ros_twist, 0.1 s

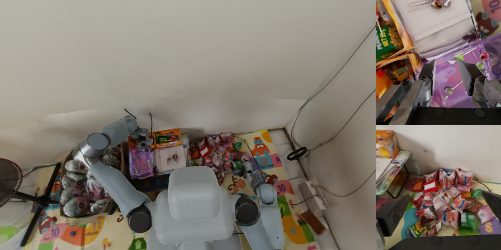R 303 -311 386, 78 26 -57, 32 -95 0, 101. L 452 262 344, -17 -22 -96, -95 30 10, 32. Camera -86 18 1635, 48 -3 -88, -8 -100 -1

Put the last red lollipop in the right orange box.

right_twist: {linear: {x: 0.000, y: 0.000, z: 0.000}, angular: {x: 0.00, y: 0.00, z: 0.00}}
right_gripper: {position: 0.101}
left_twist: {linear: {x: -0.091, y: 0.139, z: -0.009}, angular: {x: -0.16, y: 0.12, z: -0.28}}
left_gripper: {position: 0.033}
